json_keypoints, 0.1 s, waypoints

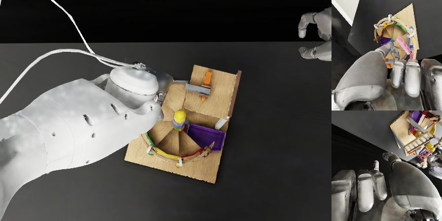R 583 -268 250, 2 26 -97, -100 6 0, 24, tips -48 -78 195, -44 -108 195, -26 -77 96, -8 -80 90, 10 -86 79. L 419 51 247, -34 -1 -94, 94 4 -34, 0, tips -40 92 185, -40 97 186, -25 79 99, -6 81 93, 14 87 84. Camera 260 33 1030, 20 0 -98, 2 -100 0
{"right": {"points": [581.1, -299.7, 366.1, 605.1, -269.8, 250.3, 561.5, -267.1, 250.2], "thumb": [-48.2, -77.9, 195.1], "index": [-44.3, -108.4, 194.8], "middle": [-26.4, -77.1, 95.7], "ring": [-8.2, -80.0, 90.3], "little": [10.0, -86.2, 79.2]}, "left": {"points": [460.2, 52.7, 359.7, 428.6, 51.4, 243.5, 409.8, 50.7, 250.3], "thumb": [-39.7, 91.8, 185.4], "index": [-39.9, 96.6, 186.1], "middle": [-24.8, 79.5, 98.5], "ring": [-5.6, 81.1, 93.1], "little": [13.8, 86.8, 83.6]}}

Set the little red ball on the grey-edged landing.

{"right": {"points": [580.9, -299.6, 365.8, 605.3, -269.8, 249.9, 559.9, -267.1, 249.9], "thumb": [-48.2, -78.1, 195.1], "index": [-44.1, -107.7, 194.5], "ring": [-8.3, -80.1, 90.2], "little": [9.9, -86.3, 79.0]}, "left": {"points": [460.1, 62.6, 374.3, 428.6, 61.6, 258.1, 409.8, 61.1, 264.9], "thumb": [-39.8, 91.6, 185.5], "index": [-39.9, 96.5, 186.0], "middle": [-24.8, 79.4, 98.6]}}
